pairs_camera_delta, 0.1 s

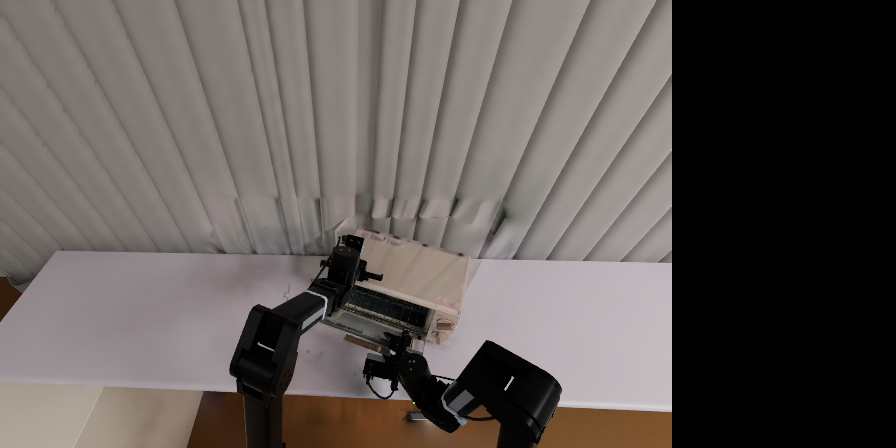R 134 318 913, -33 -32 89, -14 95 28, 46. L 62 108 982, 30 -22 93, -94 -22 25, 0. Camera 1005, -3 -69 -73

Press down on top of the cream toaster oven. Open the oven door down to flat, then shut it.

R: position x=-6 y=+23 z=+10 rotation rx=-4.4 ry=-1.9 rz=+3.3 grip=+7 | L: position x=-2 y=+11 z=+4 rotation rx=-1.9 ry=-0.6 rz=+0.6
